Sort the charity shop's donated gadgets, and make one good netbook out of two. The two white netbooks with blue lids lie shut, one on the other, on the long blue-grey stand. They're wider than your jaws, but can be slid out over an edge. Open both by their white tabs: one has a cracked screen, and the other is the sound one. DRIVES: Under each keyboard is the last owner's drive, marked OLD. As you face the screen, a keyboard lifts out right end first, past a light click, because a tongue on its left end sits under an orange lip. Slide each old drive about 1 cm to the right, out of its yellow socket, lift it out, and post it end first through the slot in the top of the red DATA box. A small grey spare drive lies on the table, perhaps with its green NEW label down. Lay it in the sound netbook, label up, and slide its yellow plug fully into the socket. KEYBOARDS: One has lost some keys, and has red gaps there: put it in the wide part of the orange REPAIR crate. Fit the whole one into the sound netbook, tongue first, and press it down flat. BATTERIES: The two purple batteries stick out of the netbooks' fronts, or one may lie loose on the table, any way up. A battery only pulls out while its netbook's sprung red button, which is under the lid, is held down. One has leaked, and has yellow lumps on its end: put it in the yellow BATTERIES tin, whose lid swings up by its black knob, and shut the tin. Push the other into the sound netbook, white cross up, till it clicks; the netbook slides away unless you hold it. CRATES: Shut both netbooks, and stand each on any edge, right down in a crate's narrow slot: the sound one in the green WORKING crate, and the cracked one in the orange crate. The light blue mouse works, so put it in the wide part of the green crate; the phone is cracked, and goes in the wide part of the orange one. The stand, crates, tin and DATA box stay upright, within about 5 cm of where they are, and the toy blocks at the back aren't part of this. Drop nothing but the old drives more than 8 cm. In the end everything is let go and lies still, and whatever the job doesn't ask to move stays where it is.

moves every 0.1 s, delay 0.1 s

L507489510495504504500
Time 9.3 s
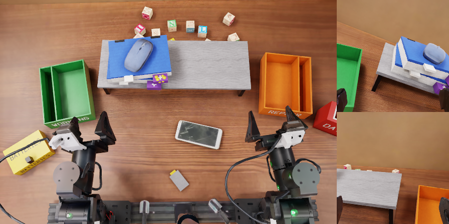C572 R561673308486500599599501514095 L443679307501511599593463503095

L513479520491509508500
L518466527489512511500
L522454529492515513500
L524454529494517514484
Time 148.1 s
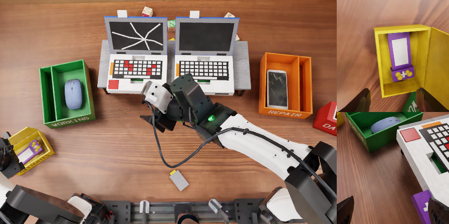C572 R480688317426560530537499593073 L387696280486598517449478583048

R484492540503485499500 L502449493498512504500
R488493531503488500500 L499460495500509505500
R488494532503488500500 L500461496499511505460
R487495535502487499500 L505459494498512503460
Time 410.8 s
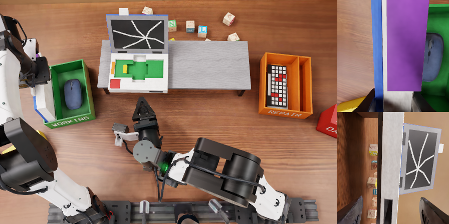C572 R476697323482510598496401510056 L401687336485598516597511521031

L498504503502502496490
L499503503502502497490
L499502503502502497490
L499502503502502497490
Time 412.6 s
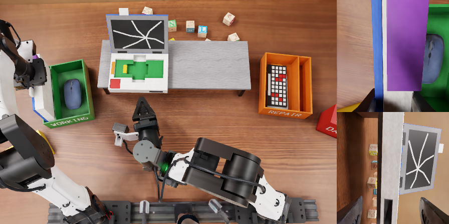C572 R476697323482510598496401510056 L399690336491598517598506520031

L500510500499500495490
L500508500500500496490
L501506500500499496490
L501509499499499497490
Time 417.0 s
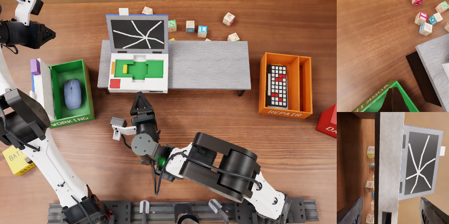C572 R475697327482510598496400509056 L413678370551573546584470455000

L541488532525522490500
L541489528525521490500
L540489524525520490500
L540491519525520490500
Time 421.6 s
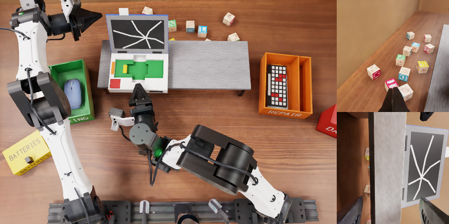C572 R473698334483510598498400510056 L445682389590521539540498408000

R499502504 L500498500
R499501502 L499498500
R499501502 L500498500
R499501502 L500497500
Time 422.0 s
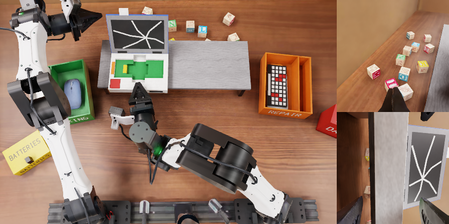C572 R473698335483510598498400510056 L445682389590521539540498408000

R499501502 L500497500
L500497500
L500497500
L500497500
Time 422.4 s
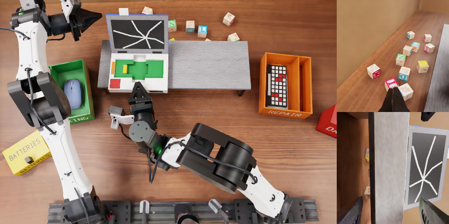C572 R473698335483510598498401510056 L445682389590521539540498408000

L500497500
L500497500
L500497500
L500497500
L500498500
L500497500
L500497500
L500498500
L500498500
L500498500
L500498500
L500498500
L500498500
L500498500
L500498500
L500498500
R500500500500500500460
R500500500500500500460
R500500500500500500466
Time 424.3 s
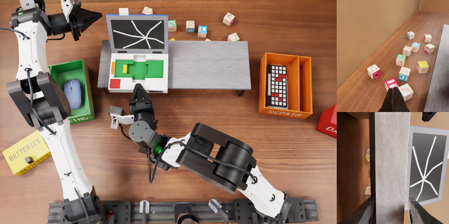C572 R473698335483510598498401510030 L445682389590521539540498408000

R501500500500500500475
R500500500500500500475
R500500500500500500475
R500500496 L513500500
R500500493 L526500499
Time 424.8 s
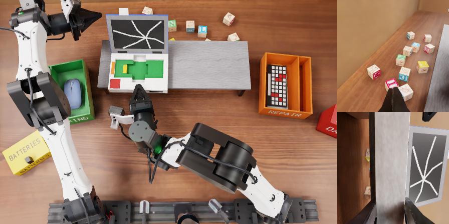C572 R473698335483510598498401510026 L445682389590521539540500408000

R500500493 L538501495496500498500
R500500494 L543503493492500497500
R501500495 L529500482489499497500
R501500495 L513495472488498497500
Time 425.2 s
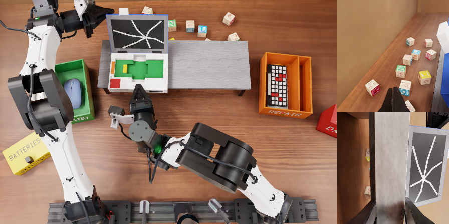C572 R473698335483510598498401510026 L457678388590519539538507408000

R502501496 L502495479493498499500
R501501496 L497488477497498499500
R501501496 L496488472
R501501496 L496494476
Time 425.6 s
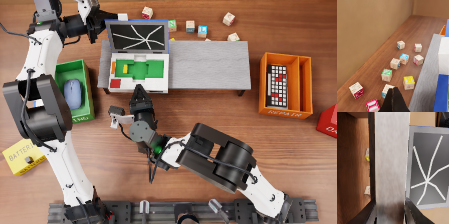C572 R473698335483510598498401510026 L460674380590521538539500408000

R501501496 L495493473498500502500
R501501497 L495496467496501504500
R500500497 L494500474499501505500
L495502473503501508500
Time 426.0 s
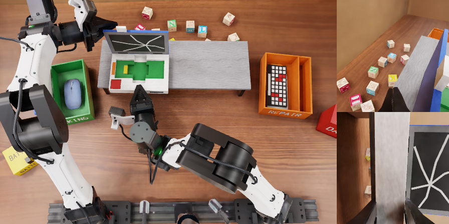C572 R473698335483510598498401510026 L460668370590524537539494408000

L495507467500501510500
L495510473499501509500
L495513473501502511500
L495520468499502512500
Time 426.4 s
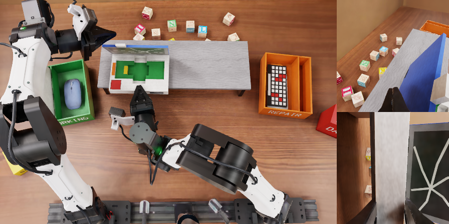C572 R473698334483510598498401510026 L460666360588531535538496407000

L494521474499502510500
L494523476500502510500
L494527477499502509500
L494529475497501509500
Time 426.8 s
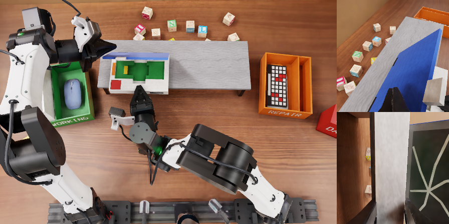C572 R473698334483510598498401510026 L461669351586540532536499407000

L494524483497501507500
L494522487497500506500
L494523488497500506500
L494524488496500505500
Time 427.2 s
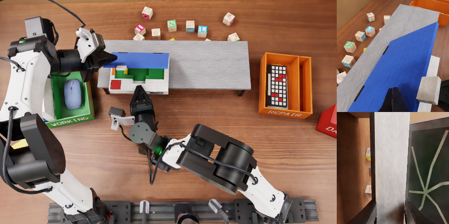C572 R473698334483510598498401510026 L461673345583546530534500406000

L495522490497500505500
L495520491497500504500
L495519492498501504500
L496518493498501503500
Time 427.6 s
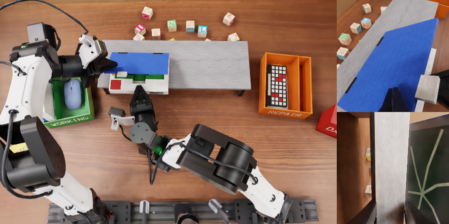C572 R473698334483510598498401510026 L460676342581550529534499406000

L496519492498501503500
L497518492497500503500
L497515494498500502500
L497512497
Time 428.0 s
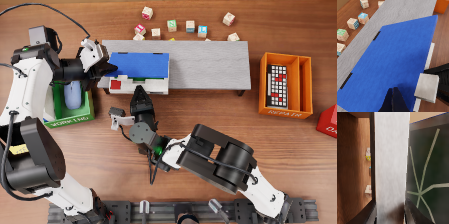C572 R473698334483510598498401510026 L460678341580553528534500406000

L497511498
L497511498
L497511498
L497511498
L497509499
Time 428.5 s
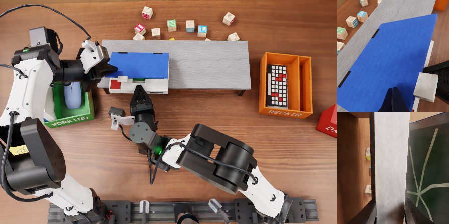C572 R473698334483510598498401510026 L460679340580553528533500406000

L498507500
L499505501
L499505501
L499505501
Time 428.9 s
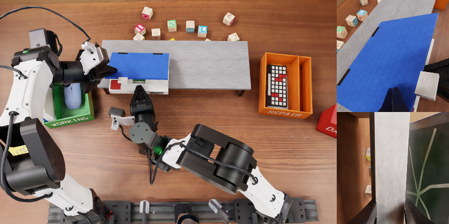C572 R473698334483510598498401510026 L459680340580554528533500406000

L500504501
L500503500
hold
hold
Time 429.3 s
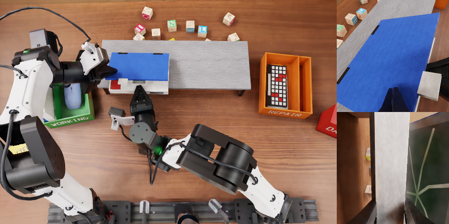C572 R473698334483510598498401510026 L459681340580554528534499406000

hold
R500500500500500500515
R500500500500500500515
R500500500500500500513
R501497502
R502498503
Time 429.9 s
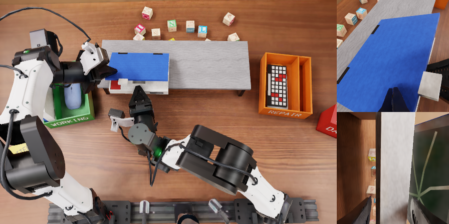C572 R473699334483511598497401511039 L459681340580554528534499406000

R502498503
R504497495501501501525
R505496486501501501525
R506496479500501500511
R505491475
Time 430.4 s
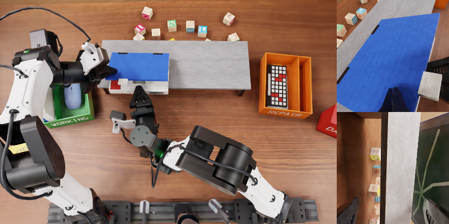C572 R474701331482512598496401512064 L459681340580554528534499406000

R504485486501502503500 L501510495499501503500
R504484497501502503500 L501520491497501506500
R504487503501502502500 L501524490497502508500
R504491503 L501522492499502508500
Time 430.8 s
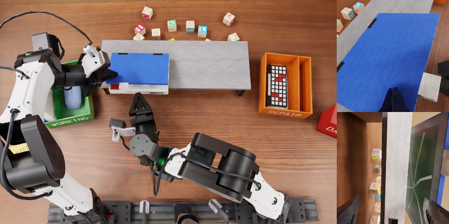C572 R474699326481512597497401511064 L459685338578556526534497406000

R504494502 L501520495500502507500
R504494502 L503519495500502506500
R504494502 L504518496500502506500
R503495502 L504519496499503505500
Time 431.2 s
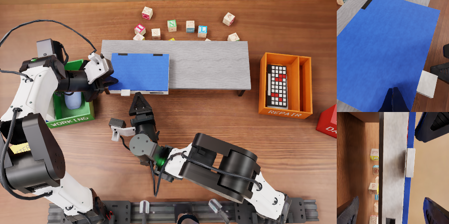C572 R474698326481512597497401511064 L458691337576560526534498406000

R501497507 L504518495498502506500
R500500512 L503517494497502506500
R499501517 L503505494500502506500
R496500521 L502493494503502506500
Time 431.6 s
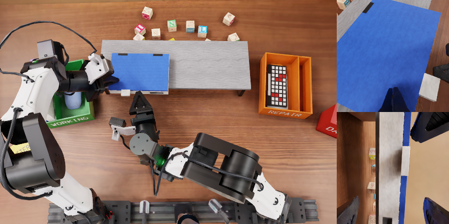C572 R474697327482512598497401511064 L459691337577558527533500406000

R492501522 L494483494506502505500
R490504521 L484474495508501504500
R491508515 L473470500509501503500
R493512510499498497500 L464467507511501503500
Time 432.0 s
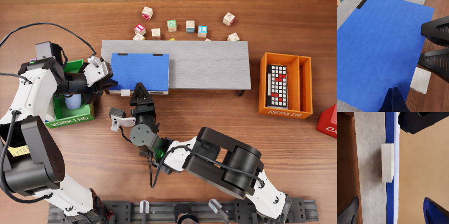C572 R475694333484510598501401510064 L456690334575561525533499406000

R493513506499498497500 L465469511512502503500
R493513506499498497500 L478480510510503503500
R494512506499499497500 L484488508508504502500
R494512506500499497500 L486488506506503501500
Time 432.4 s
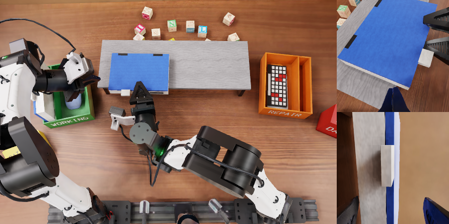C572 R474695334483510598501401510064 L446684335574561529533504406000

R496510504 L483487507506502501500
R498505503 L484487507506501501500
R498499502 L487488507505502501500
R498496501 L490489507505502500500
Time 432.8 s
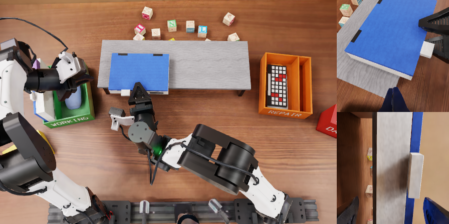C572 R473698335483512598497401511064 L442683335574561529533505406000

R499498500 L490490507505501500500
L490490506505501500500
L490488506504501500500
L493489506505501501500
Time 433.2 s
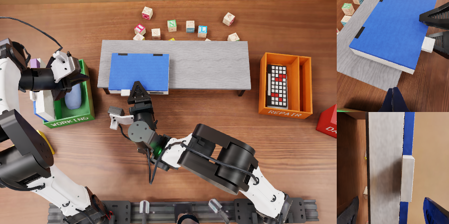C572 R473697335483511598498401510064 L439682335574560529532505405000

L496491506505501501500
L498491506504501500500
L498491506504500500500
L498492505503500500500
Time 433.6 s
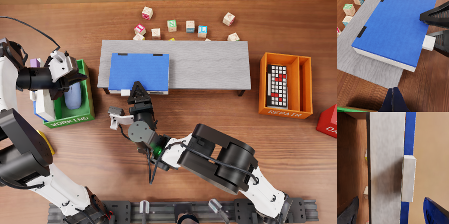C572 R473697335483511598498401511064 L438681336574560529531507405000

L498492505503500500500
L499492505
L500495503
L501497501
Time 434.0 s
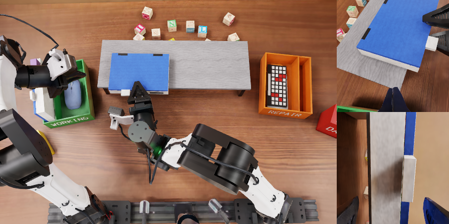C572 R473698335483511598498401511064 L437680337574560530531509405000

hold
hold
hold
hold
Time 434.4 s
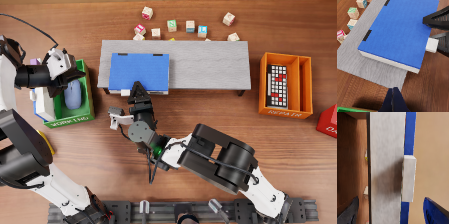C572 R473698335483511598498401511064 L437679337574560530531509405000

hold
R500500500500500500460
R500500500499500500460
R500500500499500500460
R500500500500500500468
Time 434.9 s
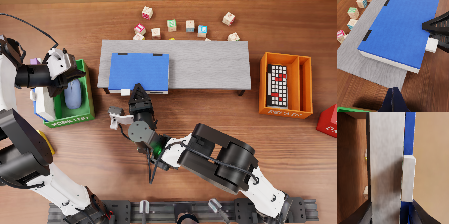C572 R473697335483511598498401510033 L437679337574560530531509405000

R500500500500500500468
R500500500500500500468
R501492501501500501490
R502483501502500503490
R502475502504500504490
R503467503505500505490
R504459503506500506490
R505451504508500508490
R505454503507500508490
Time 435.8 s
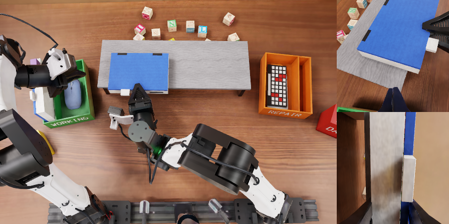C572 R472696335482510598498400509033 L437679337574560530531509405000

R506463503506500507490
R506472502504500505490
R506476501504501504490
R506476501503501504490
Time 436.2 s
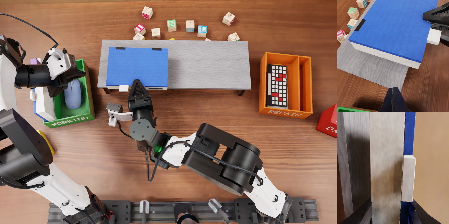C572 R472691336481506598501400507033 L437679337574560530531509405000

R506476501503501504490
R505478501503501504490
R503485501502500503490
R502495500
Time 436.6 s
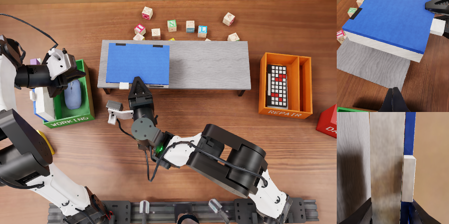C572 R473686336482503598505400504033 L437679337574560530531509405000

hold
hold
hold
hold
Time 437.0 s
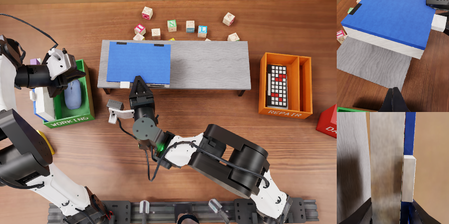C572 R474685336482503598505400504033 L437679337574560530531509405000

R513494501497505503490 L499498495499493500500
R527487502494509507490 L499495490498487501500
R530484503494511509490 L500492485496485500500
R536478504494514514490 L499487482494482499500
R540481504492516515490 L497489482493480500500
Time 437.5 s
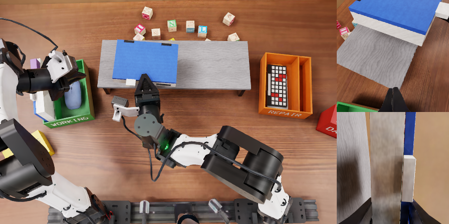C572 R480682336487509599506401510033 L437678335571560537540510409000

R537486502493515514490 L497495482492481499500
R538482503494516517490 L497495482492480499500
R540483503494517516490 L496497482492479500500
R535484503495516515490 L497498483492481500500
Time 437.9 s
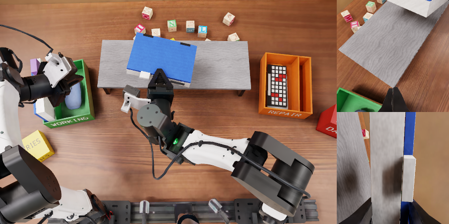C572 R491677337498519598514403519033 L437675332564561547555508417000

R537480504496517517490 L496497482492479500540
R538478504496518518490 L495497481492478500540
R531474506498517518490 L496498481492480499540
R531470508500518520490 L495498482493479500540
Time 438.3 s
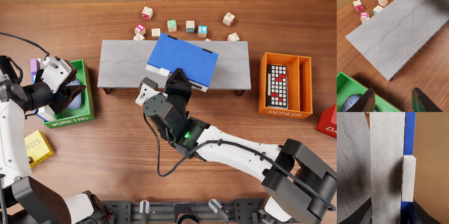C572 R504676337510531595523407528033 L437672327554563555569504427044

R533472508499519520490 L494500482493477500540
R530477507500517517490 L495501484493480500525
R530479508500517518490 L495500484493479500510
R532482507498516517490 L495501484493478500500
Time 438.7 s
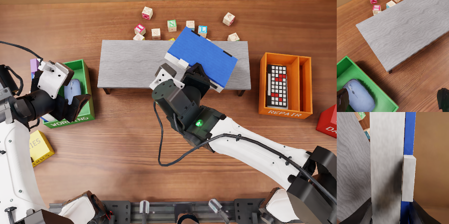C572 R516672338521539590538412529033 L436669323543566562581502442092

R529484507499515515490 L496502484493480501500
R531484508499516516490 L495500484494479501500
R533486507498516516490 L494501482493478501500
R530488507499515514490 L495503483494480501500
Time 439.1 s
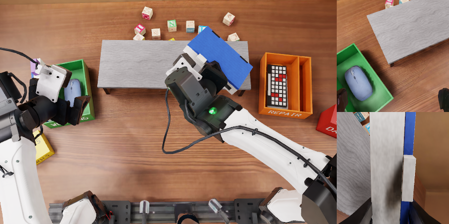C572 R528671338529549582551419530033 L435666319531568566590500457093

R530487508499515514490 L494503483493479501500
R532488507497515513490 L494504483493477500500
R529489507498514512490 L493505485493479500500
R531488508498515512490 L492504483494478501500
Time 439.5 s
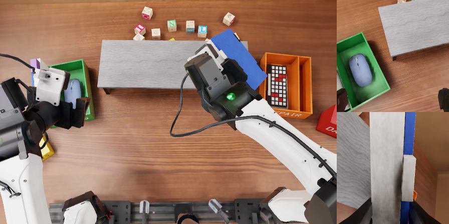C572 R540671339535559573563428528033 L436664315520571568596499473093

R533489507497515512490 L491503482493476501500
R530489507498514510490 L491502484495478502500
R532490507497514510490 L489499485495477502500
R533490507496514511490 L488496484496476503500
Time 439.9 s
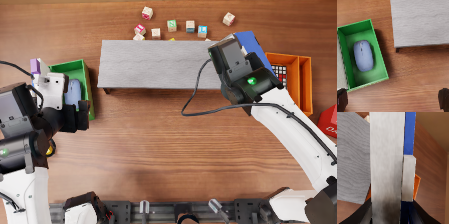C572 R552670339538568563574437523033 L436664310509575565599497490093

R530492508497513509490 L488494486497478503500
R531494508496513509490 L487490492501483504500
R533498508493513510490 L488491496502488504500
R530500509493512508490 L491494498502492503500
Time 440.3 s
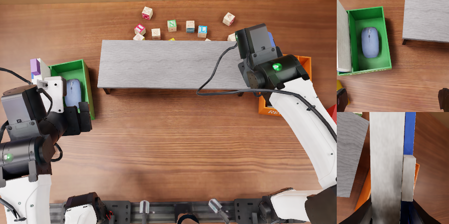C572 R564668339539575553583446516033 L435664307499579562600498505093

R531503510493513508490 L493494498502494503500
R532505509491513509490 L494494499502495503500
R529504509492512508490 L494494499502496503500
R531504510493512508490 L495495499502497503500
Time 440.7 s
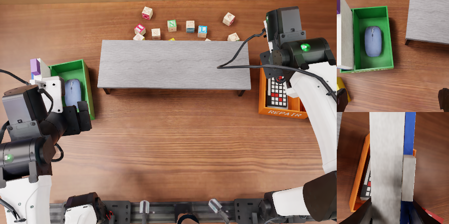C572 R576667340538583541589456508033 L434663306496579562600498509093

R533504509491513509490 L497497499502498502500
R530505509492512508490 L498498500
R531506510492513509490
R528508509491512509490
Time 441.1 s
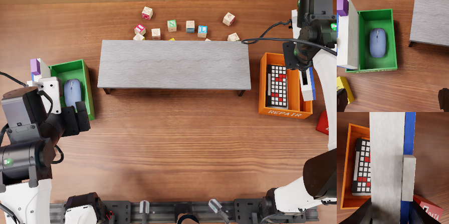C572 R588667341534589529593464499033 L433662306493577563599500512093

R527508509492511508490
R521514509494509506490
R514518507496506504490
R510519505496504503490
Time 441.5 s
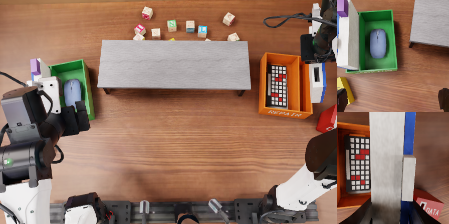C572 R596668342530593520595471491033 L433662306492577563599500512093

R506516504496503502490 L500502500
R504519504496502501490 L501502500
R502522504495501501490 L501502500
R502524502495501501490 L500502500
